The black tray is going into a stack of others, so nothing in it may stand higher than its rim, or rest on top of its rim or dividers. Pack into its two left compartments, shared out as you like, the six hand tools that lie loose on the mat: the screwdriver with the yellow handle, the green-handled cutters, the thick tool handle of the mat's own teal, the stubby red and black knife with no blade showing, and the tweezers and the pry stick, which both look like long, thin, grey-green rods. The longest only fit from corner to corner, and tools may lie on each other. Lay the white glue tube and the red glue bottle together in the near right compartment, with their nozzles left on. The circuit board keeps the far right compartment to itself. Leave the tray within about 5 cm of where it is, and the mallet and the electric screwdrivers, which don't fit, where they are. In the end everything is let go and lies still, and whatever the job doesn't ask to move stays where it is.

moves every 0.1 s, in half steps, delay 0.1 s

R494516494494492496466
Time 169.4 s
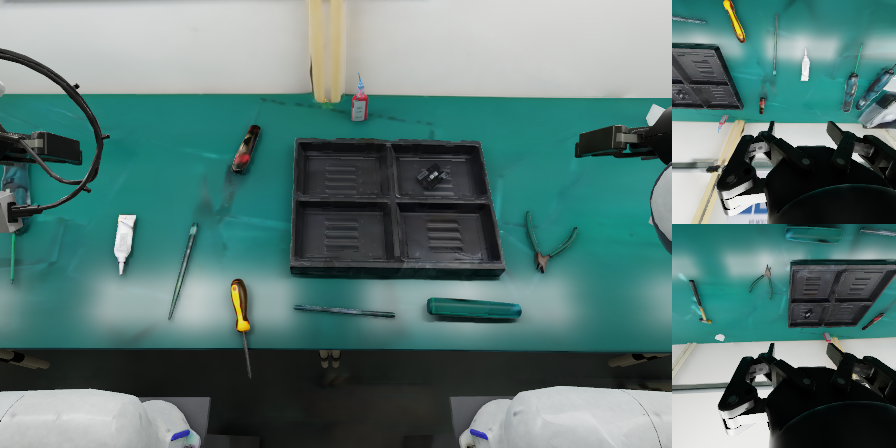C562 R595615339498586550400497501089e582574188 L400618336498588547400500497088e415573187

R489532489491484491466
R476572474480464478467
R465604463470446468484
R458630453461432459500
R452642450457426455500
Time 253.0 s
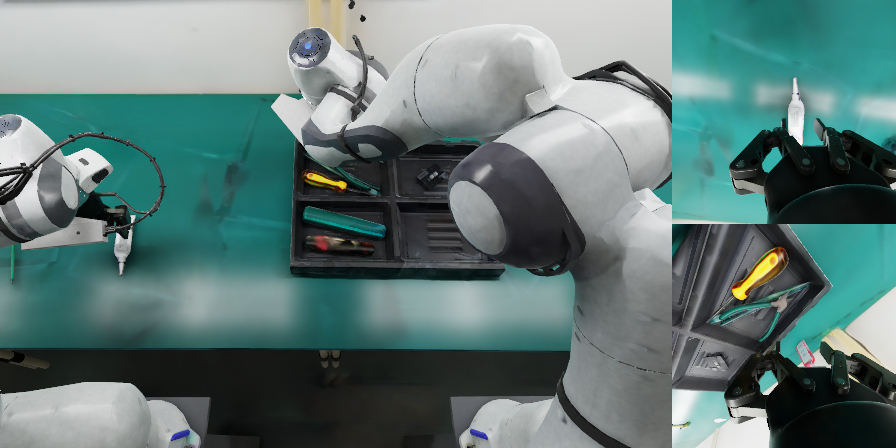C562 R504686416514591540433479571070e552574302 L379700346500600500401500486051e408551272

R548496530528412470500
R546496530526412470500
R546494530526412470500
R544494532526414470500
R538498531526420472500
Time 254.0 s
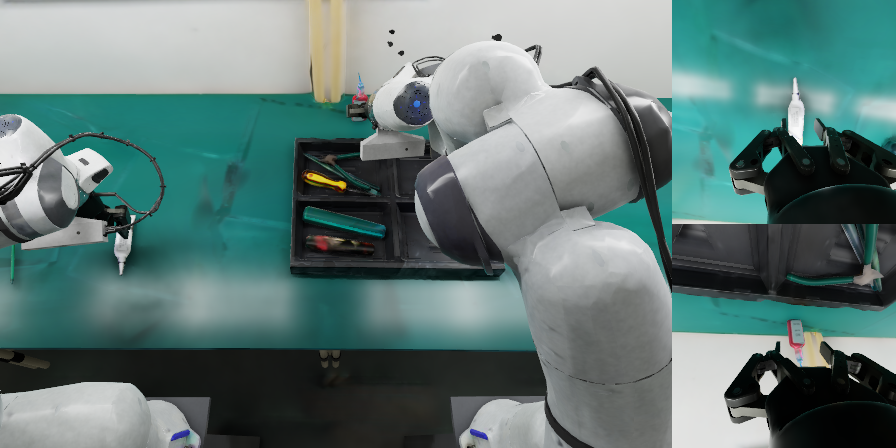C562 R520685427487573567401497484070e544579303 L379700346500600500401500486051e408551272

R486504523508490495500
R492492521506492498500
R496482524506494498500
R494484522506494500500
R492486519506494500500e490516505
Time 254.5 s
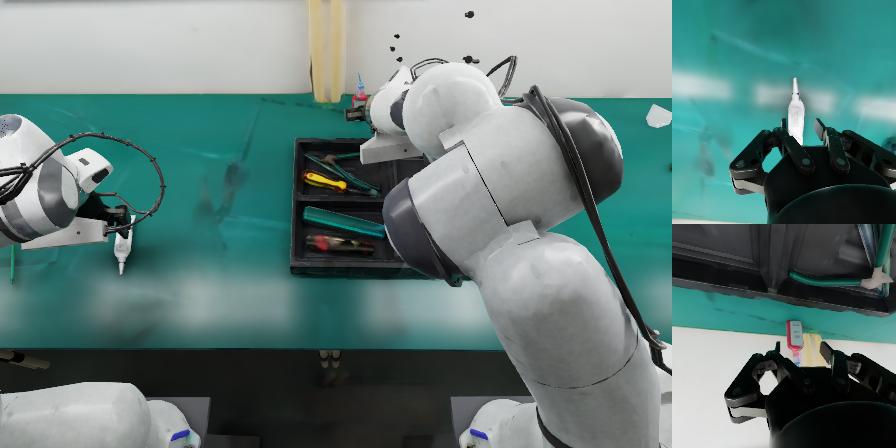C562 R520688427487572568402500482070e538584303 L379700346500600500401500486051e408551272

R493490517504494500500
R495498512
R495504508
R496506504
R500504502
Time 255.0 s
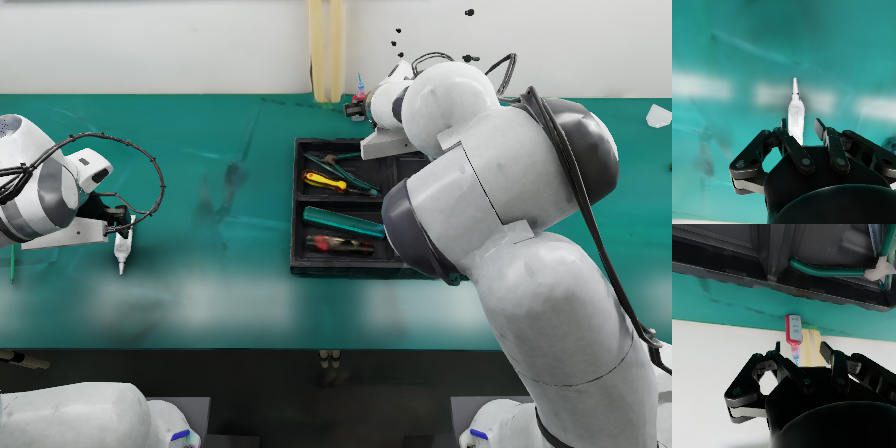C562 R519686430485571569402500479070e538585304 L379700346500600500401500486051e408551272

hold
hold
R502496498
hold
hold
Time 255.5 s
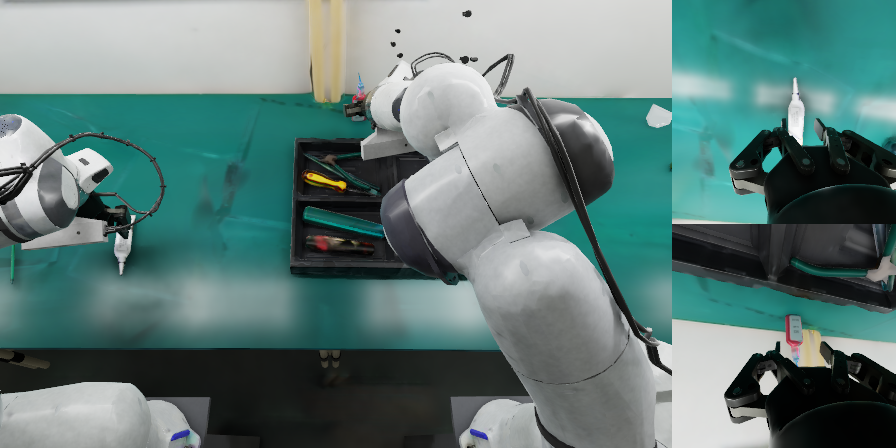C562 R519686430485571569402500479070e538586304 L379700346500600500401500486051e408551272

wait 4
R499510508
R498520520
R495542542500496500500
R491562563
R488574571500494498500e550564572
R486576573e558566573
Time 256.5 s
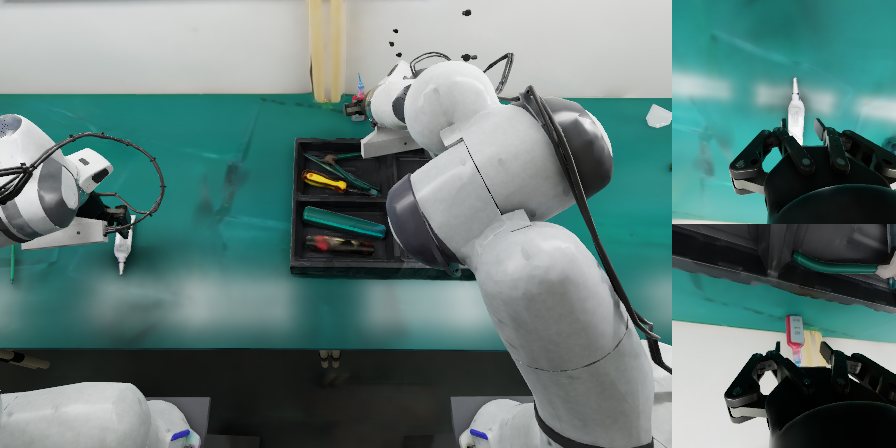C562 R518691435484571568402500478070e542590309 L379700346500600500401500486051e408551272

R483562563
R484548555502496500500
R485532541
R486522531
R488514521
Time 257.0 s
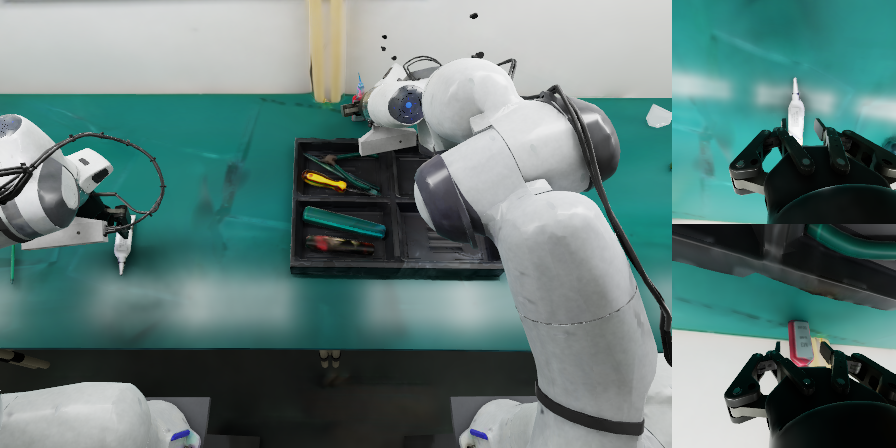C562 R517700443483571568403499477070e551597318 L379700346500600500401500486051e408551272

R491512513e501516508
R491510507502496496500e494512504
R494512506
R494514500
R494512500
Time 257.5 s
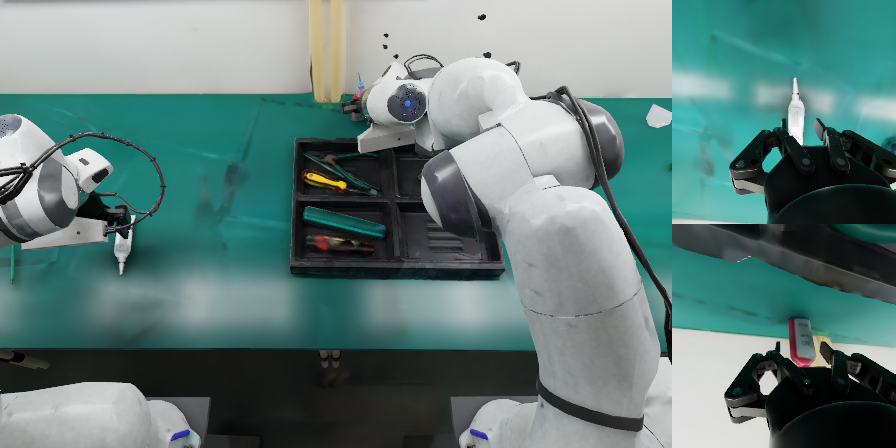C562 R517700445482571568403499476070e553598320 L379700346500600500401500486051e408551272

R494510500
R496508500
R500504500
hold
R504498500
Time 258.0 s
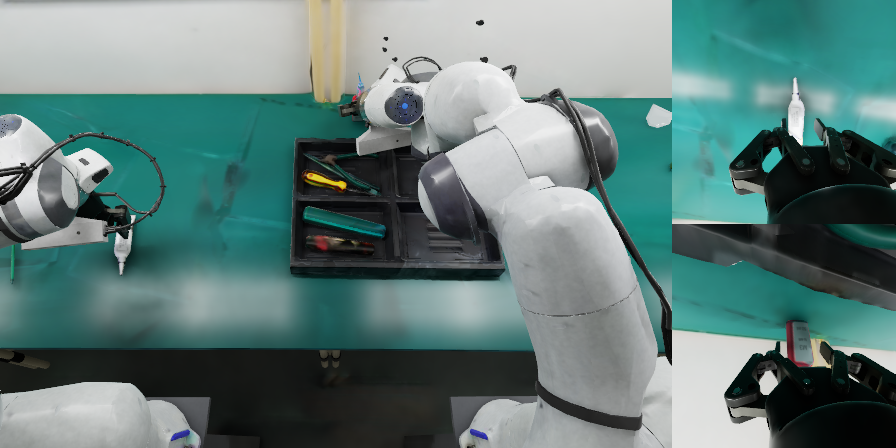C562 R516702445482571568403500475070e552599320 L379700346500600500401500486051e408551272

hold
hold
hold
hold
hold
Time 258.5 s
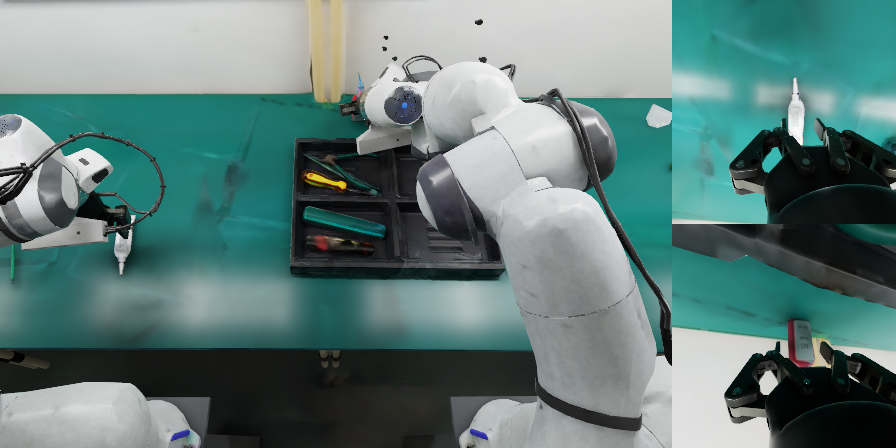C562 R516701445483571569403501475070e552599320 L379700346500600500401500486051e408551272

hold
hold
hold
hold
hold
R500500500500500500460
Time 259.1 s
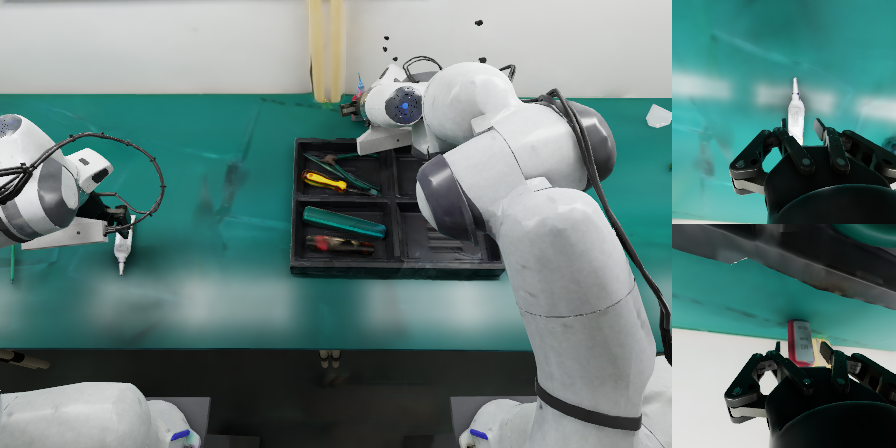C562 R516701445483571568403500475070e552599320 L379700346500600500401500486051e408551272

R500500500500500500460
R500500500500500500460
R500500500500500500460
R500500500500500500460
R500498500500502500460
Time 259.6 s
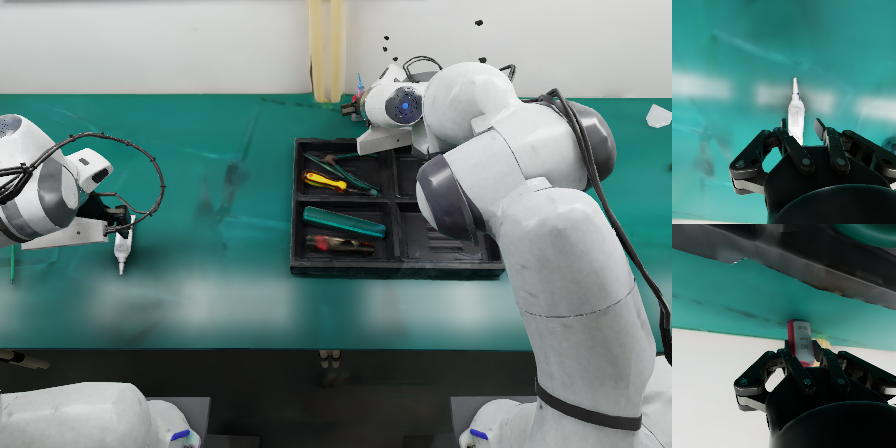C562 R516701445482571568403500475042e552599320 L379700346500600500401500486051e408551272

R500480500500502500460
R500462500
R504428494496506504490
R507418492496504502490
R512380481492504503490
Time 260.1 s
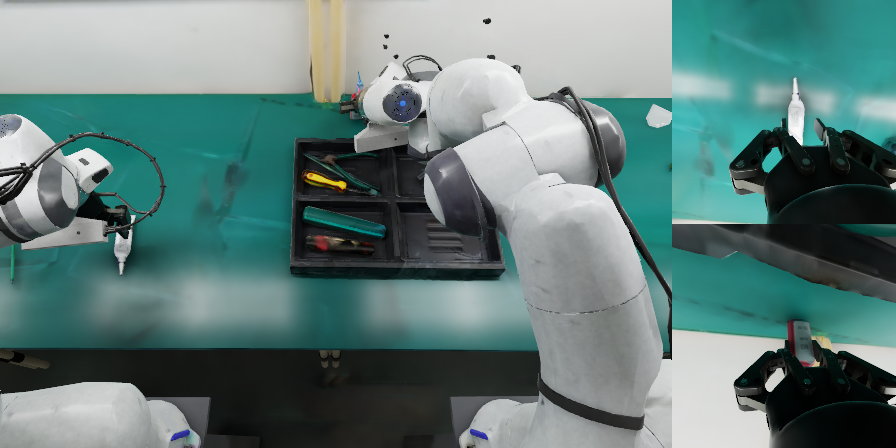C562 R515698446483571568402497478042e558595319 L379700346500600500401500486051e408551272

R528390444477518514490
R542414405460532525490
R548448369447542534490
R554470350443544536490
R556480344441546537490
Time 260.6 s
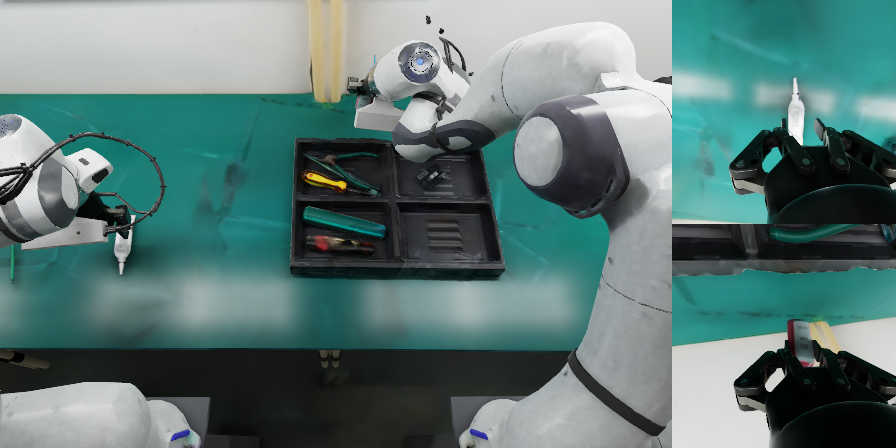C562 R521686436482582555403476505042e577581315 L379700346500600500401500486051e408551272

R558482348443546538490
R558480352443548538490
R558476356445548538490
R557474358445548538490
R555474360447548538490
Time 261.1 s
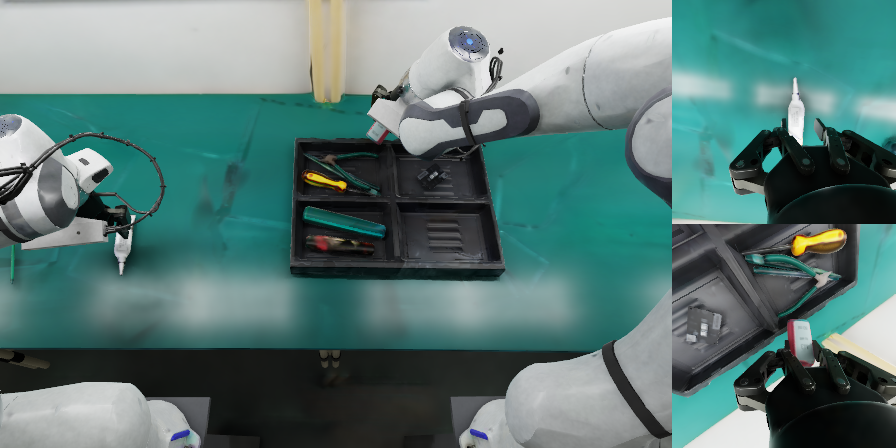C562 R531687412471592528424460551042e595571305 L379700346500600500401500486051e408551272

R555474364447548538490e563448415
R555474366447548538490e557452414
R555474368447548538490
R554474370449548536490
R554478370449548536490
